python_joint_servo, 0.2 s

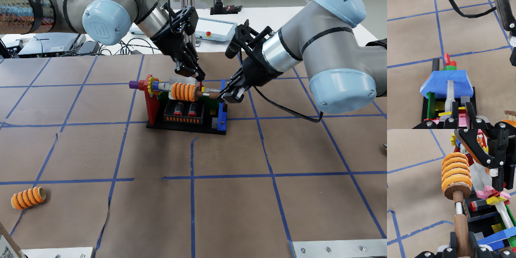R joints 92 -100 129 -140 -60 -62, 432 -90 221, 27 52 -81, 92 -38 7, 18. L joints -102 -107 -97 -62 54 88, 529 -33 219, -6 -59 -81, -98 18 -6, 11. Camera -16 -11 612, 65 0 -76, -2 -100 -2
right.servo_j([1.606, -1.747, 2.259, -2.449, -1.043, -1.076])
right.gripper.move(0.018)
left.servo_j([-1.779, -1.873, -1.693, -1.073, 0.943, 1.544])
left.gripper.move(0.011)

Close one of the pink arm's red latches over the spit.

right.servo_j([1.701, -1.681, 2.245, -2.605, -1.166, -0.898])
right.gripper.move(0.000)
left.gripper.move(0.000)
